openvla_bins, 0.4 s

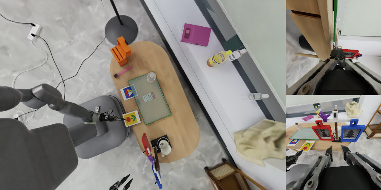R -78 499 598, 69 -41 60, 54 84 -6, 29. L -147 198 809, 100 9 3, 4 -8 -100, 3. Camera 841, 0 -6 -100

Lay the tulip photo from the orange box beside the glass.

128 128 128 128 128 128 88 128 128 137 128 128 128 0
